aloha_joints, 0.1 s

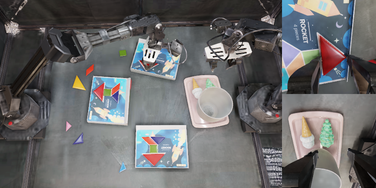R joints -34 -21 40 0 71 50, 127 -281 143, -2 -2 -100, 9 -100 2, 45. L joints 26 50 -40 -8 87 39, 202 -23 41, -19 6 -98, -95 23 20, 40. Camera -279 25 918, 37 -1 -93, -3 -100 0
[0.458, 0.876, -0.698, -0.143, 1.519, 0.683, 0.65, -0.600, -0.364, 0.703, 0.007, 1.236, 0.869, 0.73]

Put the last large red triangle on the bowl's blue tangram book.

[0.458, 0.876, -0.698, -0.143, 1.520, 0.683, 0.51, -0.600, -0.364, 0.703, 0.007, 1.236, 0.869, 0.73]
